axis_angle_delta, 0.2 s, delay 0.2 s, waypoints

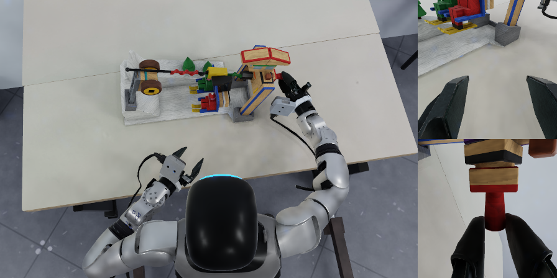R 440 -194 95, 91 41 -6, 19 -27 94, 18. L 224 71 78, 76 -60 -27, -61 -79 3, 52. Camera -32 36 1013, 31 -1 -95, -4 -100 0

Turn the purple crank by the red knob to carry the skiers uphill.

right position: -0.9 0.0 -0.4; rotation: -0.71 0.70 -0.02 0.5; gripper: 0.4
left rotation: -0.30 0.44 -0.85 0.4; gripper: 5.3
